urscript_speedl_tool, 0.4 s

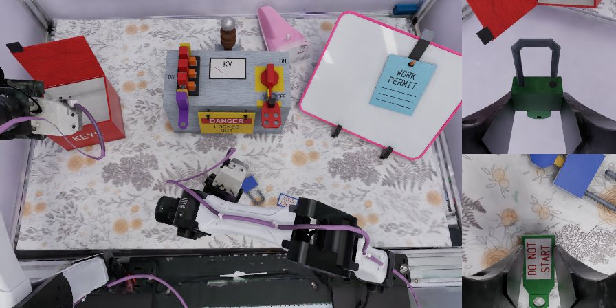R -21 862 154, 29 80 53, 88 -1 -47, 33. L -407 561 279, -16 83 54, -6 54 -84, 42. Camera 893, 0 95 31, 100 0 0

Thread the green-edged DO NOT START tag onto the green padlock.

speedl(in_tool([-0.004, -0.001, 0.005, 0.00, 0.00, 0.00]), a=5) # right
rq_move(191) # right
speedl(in_tool([0.000, 0.000, 0.000, 0.00, 0.00, 0.00]), a=5) # left
rq_move(167) # left
